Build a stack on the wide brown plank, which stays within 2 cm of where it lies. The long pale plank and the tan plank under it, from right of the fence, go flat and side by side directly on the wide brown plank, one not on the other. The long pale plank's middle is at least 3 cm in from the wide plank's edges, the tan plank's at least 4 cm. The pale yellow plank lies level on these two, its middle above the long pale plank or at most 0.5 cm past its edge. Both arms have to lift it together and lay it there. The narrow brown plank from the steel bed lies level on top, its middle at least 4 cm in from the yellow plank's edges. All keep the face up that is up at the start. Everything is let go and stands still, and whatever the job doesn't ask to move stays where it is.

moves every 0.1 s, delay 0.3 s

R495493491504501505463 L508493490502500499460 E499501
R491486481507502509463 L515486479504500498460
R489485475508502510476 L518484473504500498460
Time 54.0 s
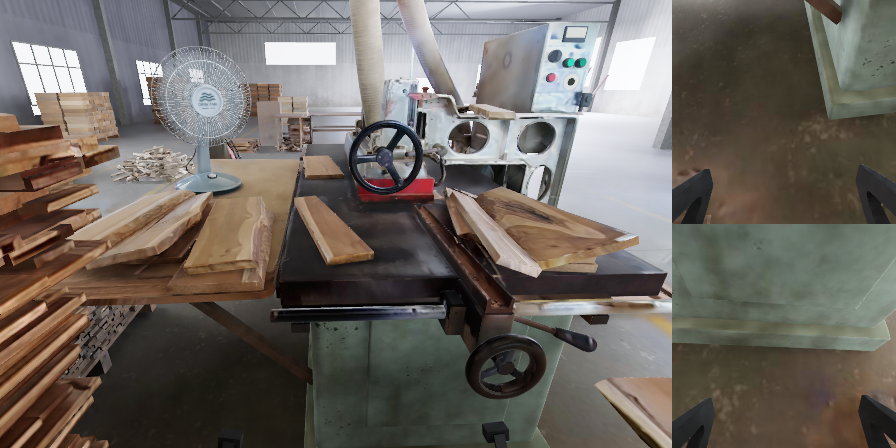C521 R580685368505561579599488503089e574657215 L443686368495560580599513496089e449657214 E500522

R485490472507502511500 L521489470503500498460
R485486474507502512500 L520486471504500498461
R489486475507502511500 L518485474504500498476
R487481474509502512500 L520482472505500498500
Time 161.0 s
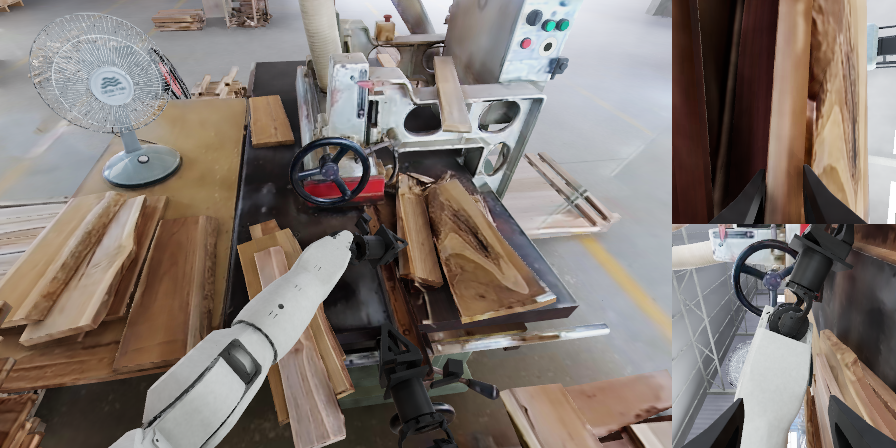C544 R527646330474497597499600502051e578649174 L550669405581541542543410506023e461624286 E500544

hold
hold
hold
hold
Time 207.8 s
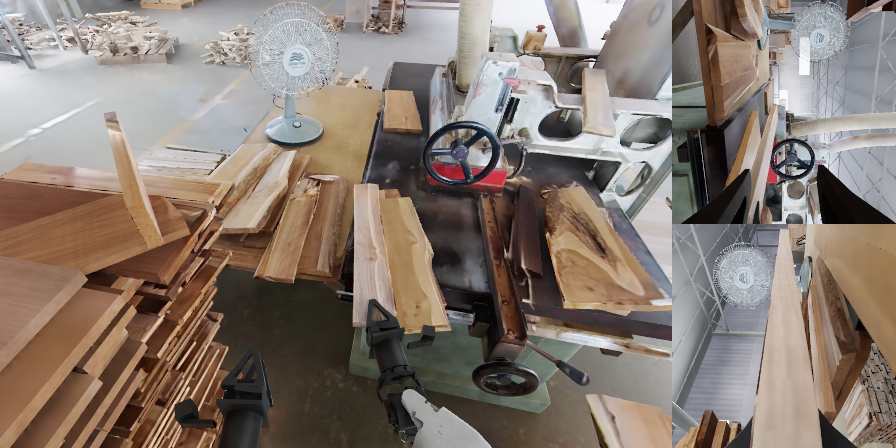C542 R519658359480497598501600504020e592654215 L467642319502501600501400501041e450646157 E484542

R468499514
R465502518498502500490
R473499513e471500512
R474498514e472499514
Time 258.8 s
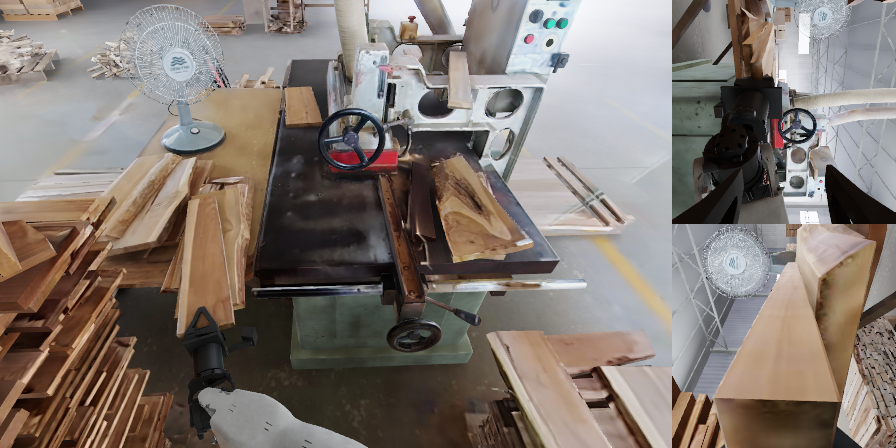C542 R426661360466496594499600504023e538642257 L430649283488500599500400500050e431612126 E484542

R500506498
R500506498
R501505499
R501505499
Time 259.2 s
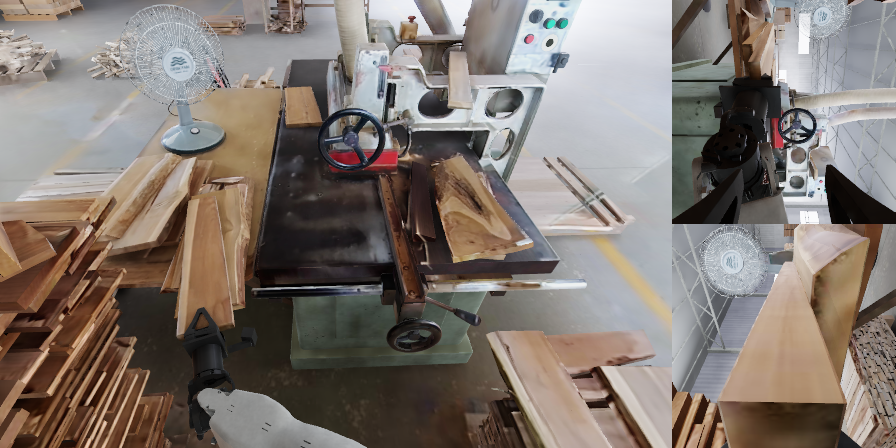C542 R426662360466497594499600503023e538642257 L430649283488500599500400500050e431612126 E484542

R501504499
R500503499
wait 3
R500500499500500500531
R500499499500500500531
R500500500500500500527
R501500501500500500508
hold
hold
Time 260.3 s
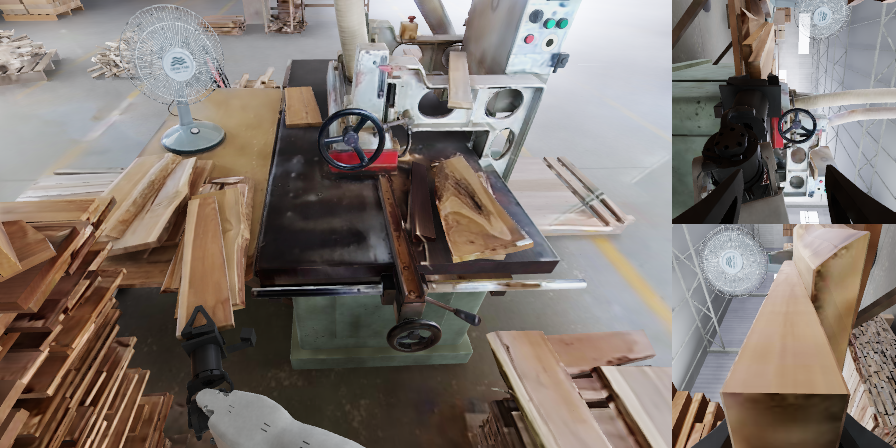C542 R425662359466497594499600503051e538642257 L430649283488500599500400500050e431612126 E484542

hold
R506500487
R505500486e511504496 Le498498500
R508501476
R512503473
R516501469
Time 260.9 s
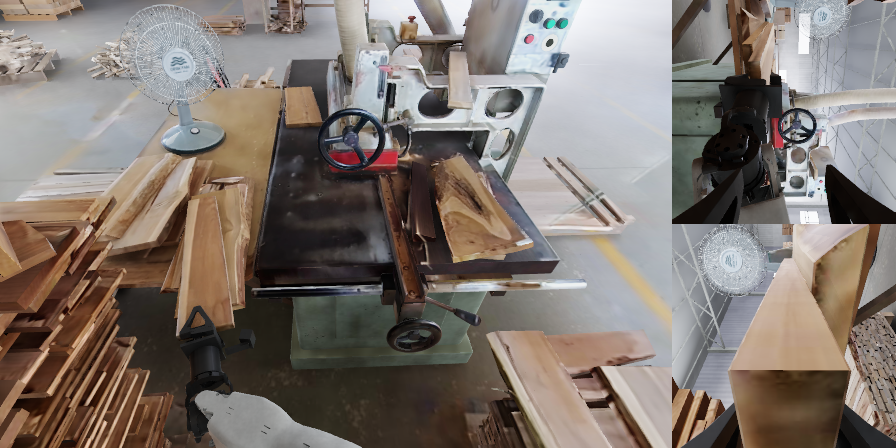C542 R424661355465496593498600503051e539643255 L430649283488500599500400500050e431612126 E484542

R510504478
R513502483e512506479
R516496486e515506481
R518495486
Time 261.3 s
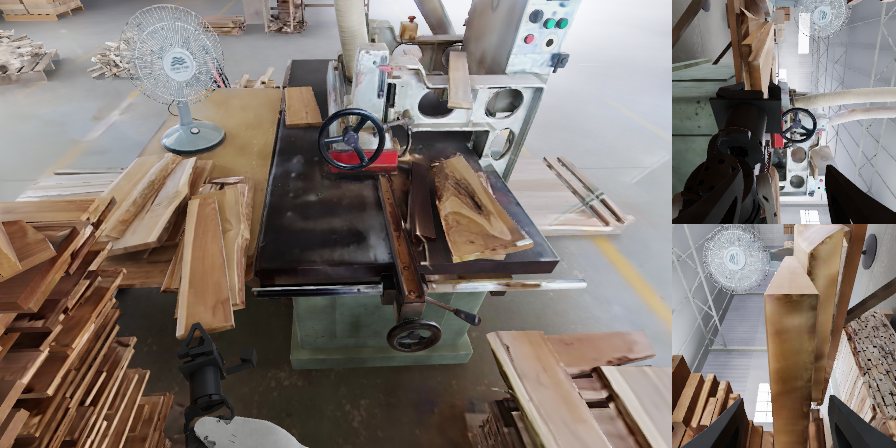C542 R428662345465498593498600502051e546647250 L430648283488500599500400500050e431612126 E484542

R515500490
R516500498
R515499501
R512496502
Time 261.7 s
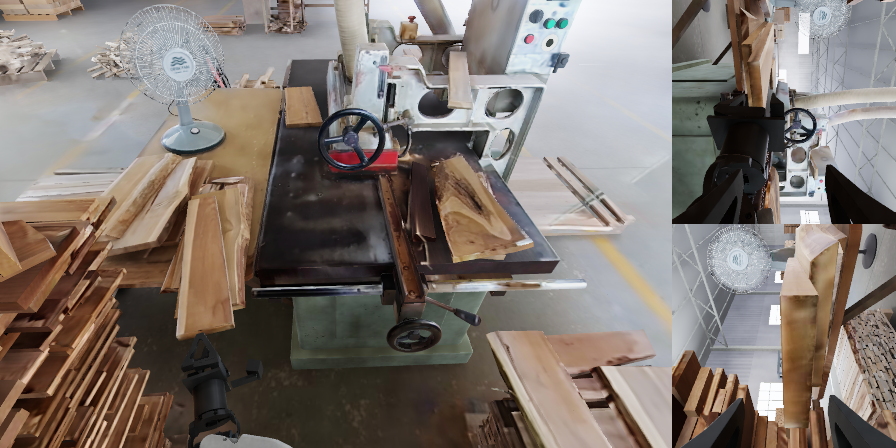C542 R433661340464498593498600502051e551649246 L430648283488500599501400500050e431612126 E484542

R510496501e506501492
R510497500e505501492
R509500499
R507499498
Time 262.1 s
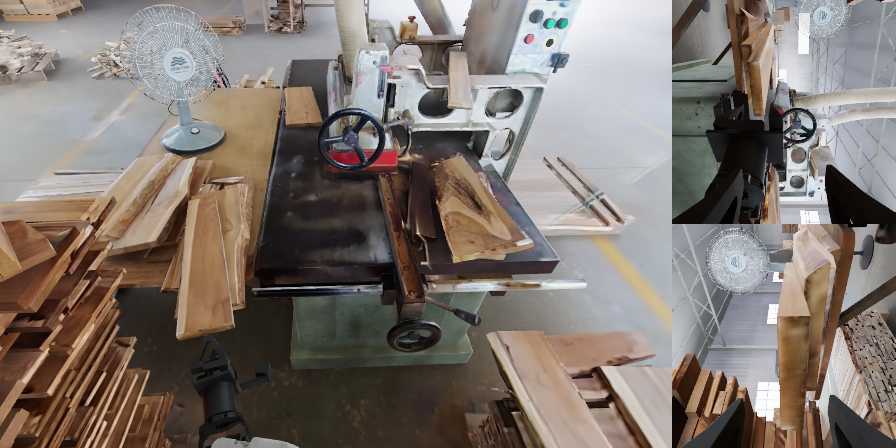C542 R438660341465497594499600503051e555650245 L430648283488500599501400500050e431612126 E484542

R505498500
R503499501
Re499499496
Re499499495
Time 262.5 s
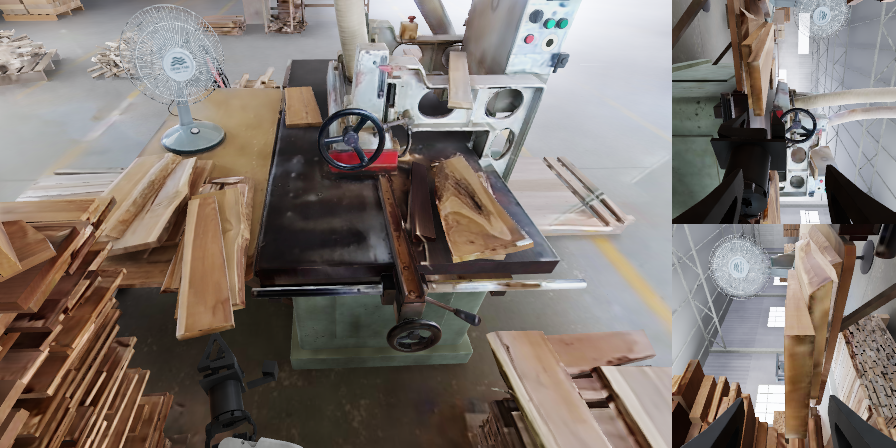C542 R441660341466497594499600503051e557650243 L430648283488500599501400500050e431612126 E484542

hold
hold
R500498500
hold
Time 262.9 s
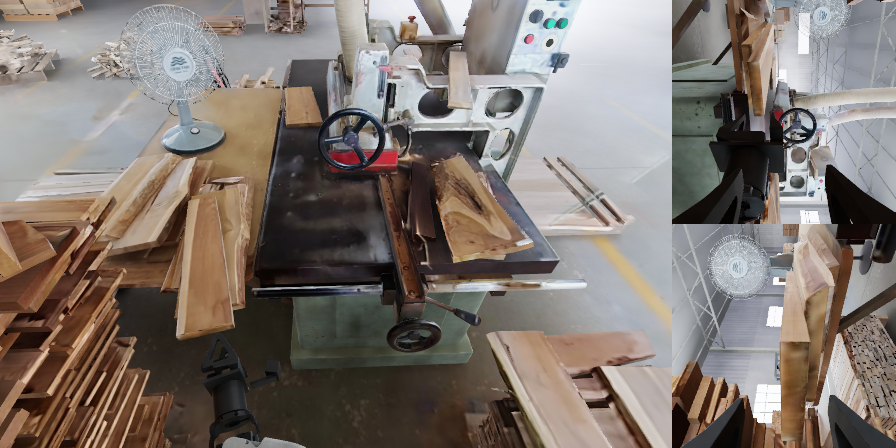C542 R441661341466498594500600502051e557651242 L430648283488500599501400500050e431612126 E484542

R500498500
hold
hold
hold
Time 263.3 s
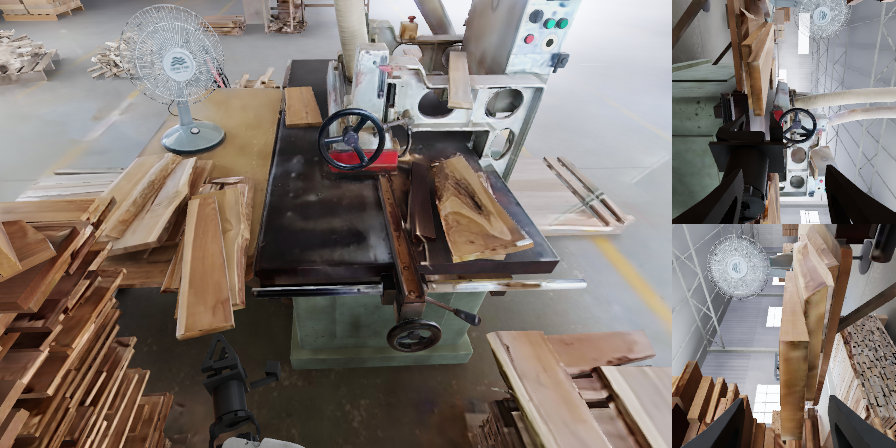C542 R441660341466497594499600502051e557651242 L430648283488500599501400500050e431612126 E484542

hold
hold
hold
hold
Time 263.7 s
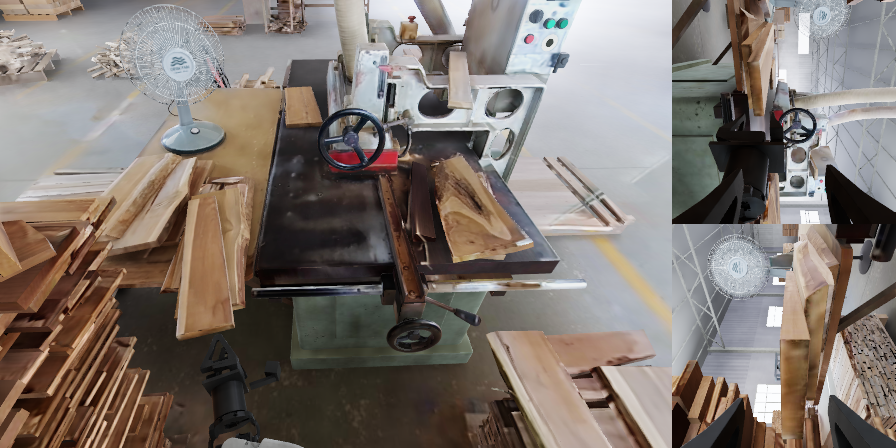C542 R441660341466498594499600502051e557651242 L430648283488500599501400500050e431612126 E484542

hold
hold
hold
hold
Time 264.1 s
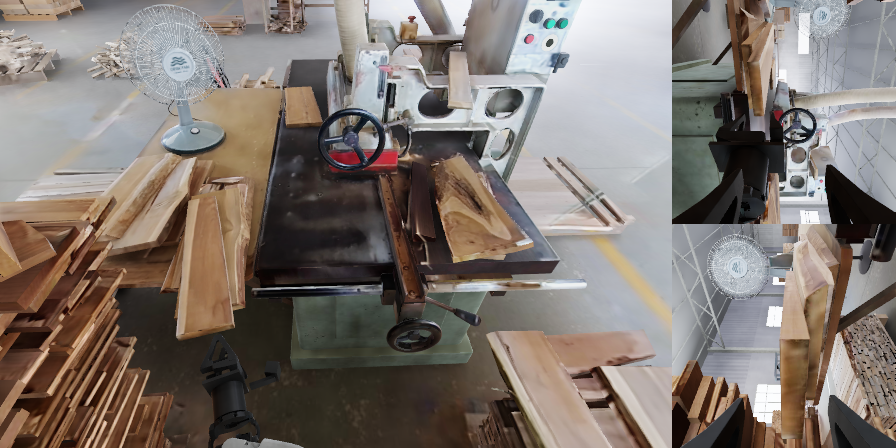C542 R441660341466498594499600502051e557651242 L430648283488500599501400500050e431612126 E484542

done
